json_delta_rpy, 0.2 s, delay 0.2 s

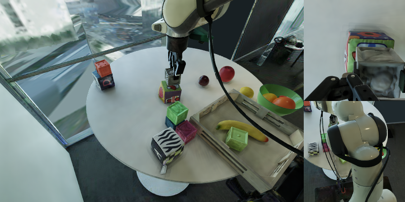R 696 83 139, -2 -2 -100, -93 36 1, 49. Camera 324 438 505, 58 -38 -72, -55 -83 -1

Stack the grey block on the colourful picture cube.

{"arm": {"position": {"x": -2.8, "y": -0.3, "z": -3.5}, "rotation": {"roll": 0.0, "pitch": 0.1, "yaw": 0.2}, "grip": 0.10}}
